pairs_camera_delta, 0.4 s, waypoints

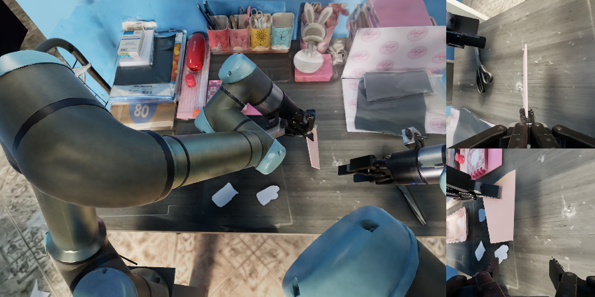R 321 66 765, -60 18 78, 78 34 53, 65. L 239 -36 840, 70 46 55, -70 29 65, 2. Camera 863, -10 -44 -89

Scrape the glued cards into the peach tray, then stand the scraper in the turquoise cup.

R: position x=+0 y=+0 z=+0 rotation rx=-0.1 ry=-0.4 rz=+0.5 grip=-1 | L: position x=-218 y=-91 z=+33 rotation rx=-11.5 ry=-29.7 rz=-20.3 grip=-2
